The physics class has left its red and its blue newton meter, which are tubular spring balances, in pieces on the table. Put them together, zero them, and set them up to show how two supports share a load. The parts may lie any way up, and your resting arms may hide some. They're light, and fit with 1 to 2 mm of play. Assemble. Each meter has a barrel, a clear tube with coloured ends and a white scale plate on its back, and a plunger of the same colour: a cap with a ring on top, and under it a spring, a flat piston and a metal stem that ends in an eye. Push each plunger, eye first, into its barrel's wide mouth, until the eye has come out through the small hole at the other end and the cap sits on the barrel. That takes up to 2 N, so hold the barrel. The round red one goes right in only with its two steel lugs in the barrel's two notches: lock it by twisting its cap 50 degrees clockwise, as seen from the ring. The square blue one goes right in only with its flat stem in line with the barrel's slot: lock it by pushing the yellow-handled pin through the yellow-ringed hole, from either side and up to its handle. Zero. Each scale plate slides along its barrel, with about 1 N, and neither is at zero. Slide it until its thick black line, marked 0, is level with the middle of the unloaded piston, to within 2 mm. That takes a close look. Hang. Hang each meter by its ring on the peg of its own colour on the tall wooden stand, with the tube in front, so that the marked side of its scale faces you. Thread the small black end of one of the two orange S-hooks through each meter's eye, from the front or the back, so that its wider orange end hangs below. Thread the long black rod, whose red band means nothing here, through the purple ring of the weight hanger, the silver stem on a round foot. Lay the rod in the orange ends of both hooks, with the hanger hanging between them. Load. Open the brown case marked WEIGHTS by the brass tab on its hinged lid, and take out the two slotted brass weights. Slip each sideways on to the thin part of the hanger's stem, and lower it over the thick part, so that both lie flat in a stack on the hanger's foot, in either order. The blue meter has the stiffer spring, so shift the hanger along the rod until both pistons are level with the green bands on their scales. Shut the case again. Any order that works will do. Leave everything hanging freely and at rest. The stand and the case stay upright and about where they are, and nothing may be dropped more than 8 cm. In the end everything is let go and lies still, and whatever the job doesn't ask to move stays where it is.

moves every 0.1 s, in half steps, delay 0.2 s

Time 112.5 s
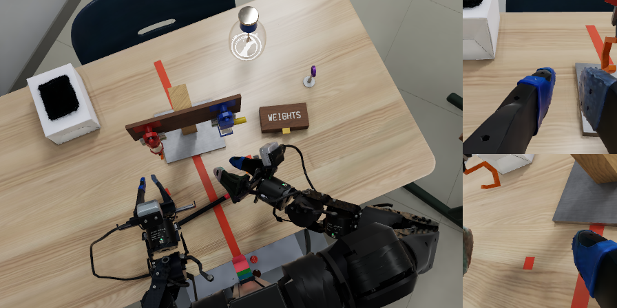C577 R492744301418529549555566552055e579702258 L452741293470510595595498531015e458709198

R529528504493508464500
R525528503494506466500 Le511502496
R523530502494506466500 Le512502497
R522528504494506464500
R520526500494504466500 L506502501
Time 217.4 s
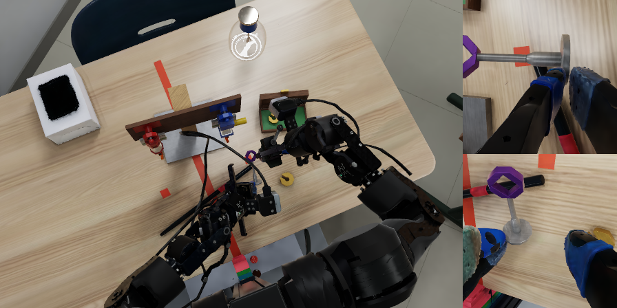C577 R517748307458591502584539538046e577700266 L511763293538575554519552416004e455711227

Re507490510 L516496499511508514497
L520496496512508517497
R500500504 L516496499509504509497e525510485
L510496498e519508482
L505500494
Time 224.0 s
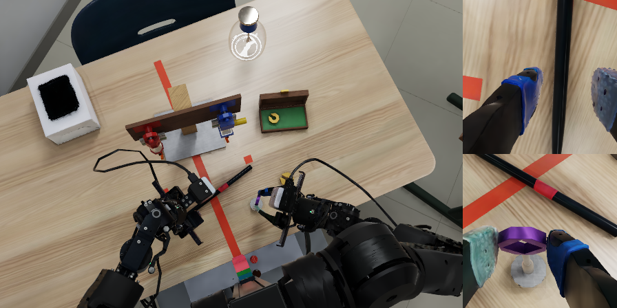C577 R510757282418551526530500595026e588694248 L476766279526594522562501422029e442704219

R497504497
R495500496
R495500496
R495500496
hold
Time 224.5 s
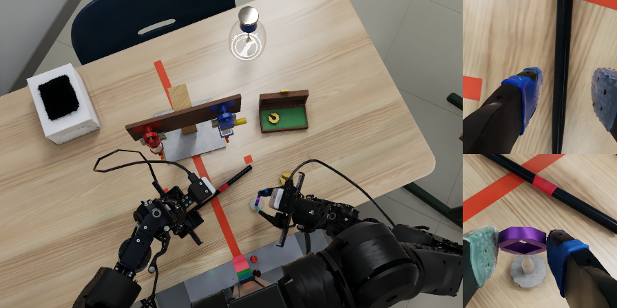C577 R510759282418551526530499595026e587695248 L476766279526594522562501422029e441703220

hold
hold
hold
R500504500
R503506499
R503508499
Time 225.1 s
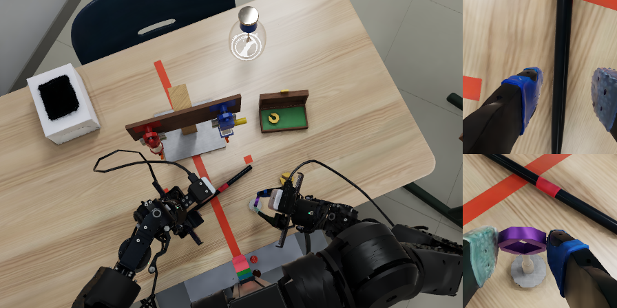C577 R510759281418550526529499596026e587696248 L476766279526594521562501422029e441703220

R503508499
R500504500
hold
hold
hold
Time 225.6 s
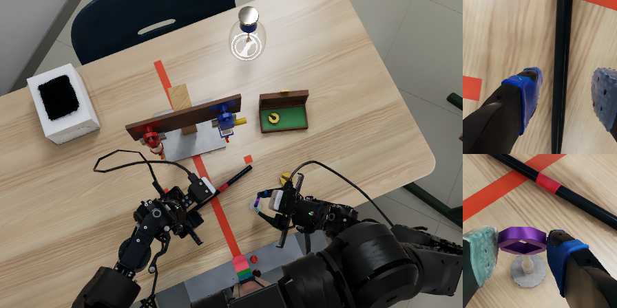C577 R510760281417550526529499596026e586696248 L476766279526594521562501422029e441703220

R502502501499500502522
R500502500499500502522
R500502500500500500516
hold
hold
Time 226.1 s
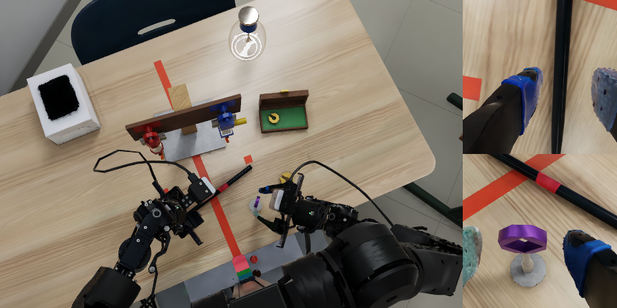C577 R510761281417550525529500596046e586696248 L476766279526594521562501422029e441703220

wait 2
R520486494
R543472489
R565484497499506497500
R575502515500510496500
R551508514500508496500
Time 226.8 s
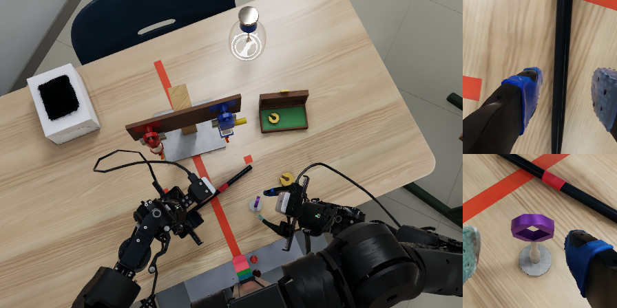C577 R516757280417549525529501596047e589692248 L476766279526594521562501422029e441703220

R549522523499510493500
R550530534497514497500
R557538539498514495500
R536524532501510498500
R530518527501510498500
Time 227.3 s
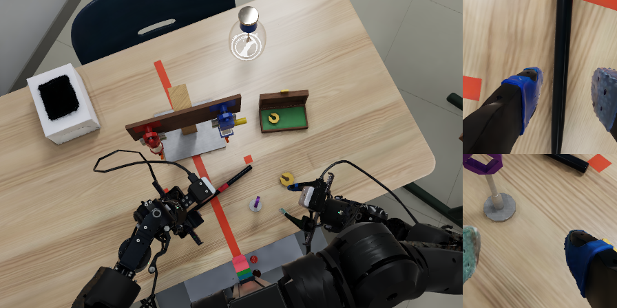C577 R527762284421553531536500593047e591689248 L476766279526594521562501422029e441703220

R527516523500510500500
R529516524501510498500
R523514522501508498500
R518510519500506500500
R515508516
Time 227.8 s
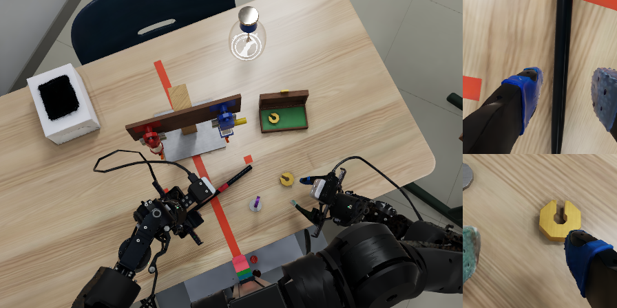C577 R534767289424554536542500591047e590692249 L476766279526594521562501422029e441703220

R516506514500504500500
R515506511500506500500
R513506510
R510506511500504500500
R508504510
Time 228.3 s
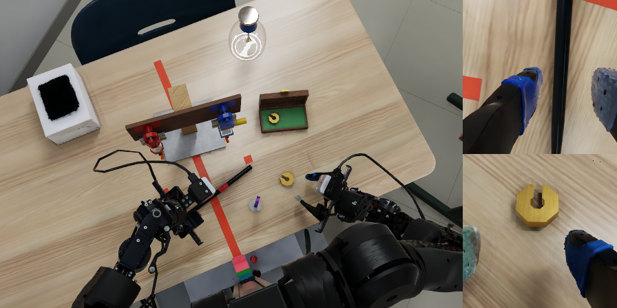C577 R538769292425554538546500589047e589693250 L476766279526594521562501422029e441703220

R503500503
hold
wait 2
R488510508
R474518512
R472518513
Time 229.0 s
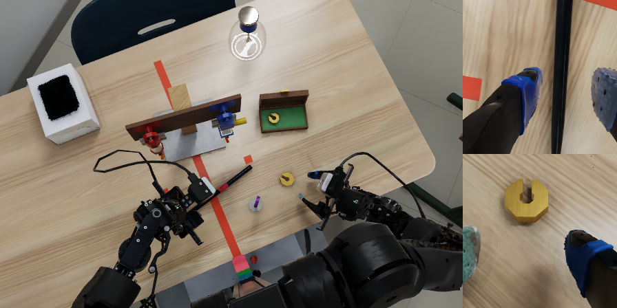C577 R538770294426554540547499588047e587695250 L476766279526594521562501422029e441703220

R479518508
R484516506
R487514505
R489512506
R491510505
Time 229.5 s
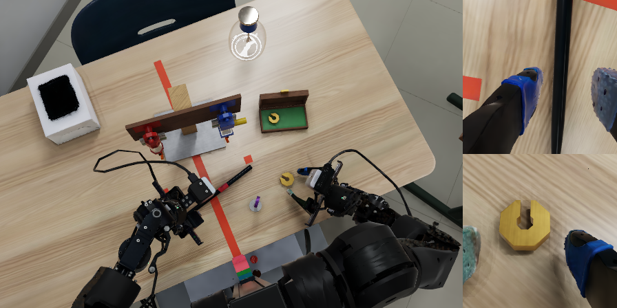C577 R533773296425553540547499588047e584699251 L476766279526594521562501422029e441703220

R491510505
R491510505
R492510503
R496506500499498497471
R500504500499498497471
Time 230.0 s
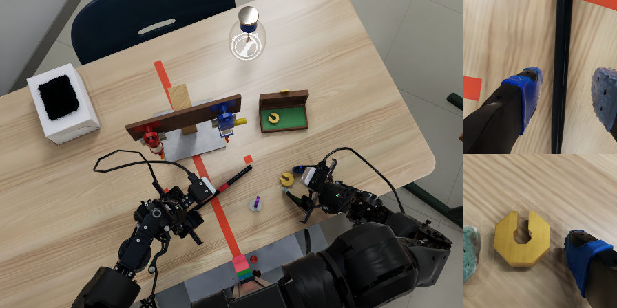C577 R530775298425553540547500588047e581701252 L476766279526594521562501422029e441703220

R500502500498498499483
R500502500498500499487
R500502500500500500487
R502502501501500498487
hold
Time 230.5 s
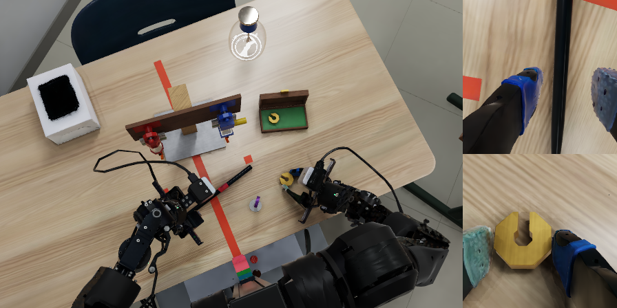C577 R530775298425554539547500589032e581700252 L476766279526594521562501422029e441703220

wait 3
R500474496
R497448492
R481448469503492503490
R467464452505484503490
R462480439502484501490
R474488457499490502490
R480492467499492502490
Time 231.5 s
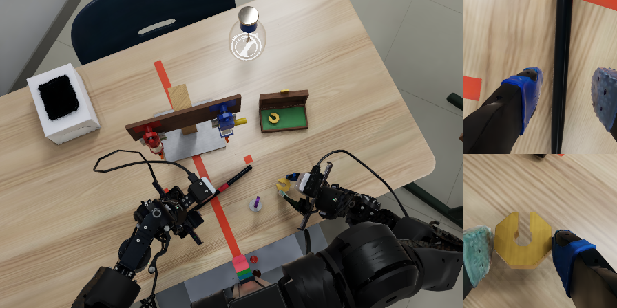C577 R526768291424555535541499591032e586696250 L476766279526594521562501422029e441703220

R482494467502492501490
R480492462501490503490
R482494467499492502490
R487494476
R486498483499496502490
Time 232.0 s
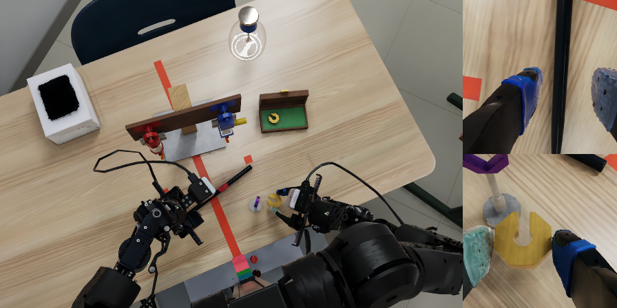C577 R520767282422555528533499594032e587695248 L476766279526594521562501422029e441703220

R487502485
R487504490501496503490
R486500498
R484496506
R482492510
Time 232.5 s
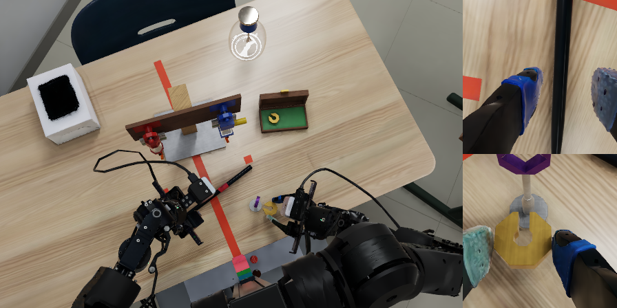C577 R519768279421556525530499595032e587695247 L476766279526594521562501422029e441703220

R487494505
R490494502
R493494501
R495494502
R495494502
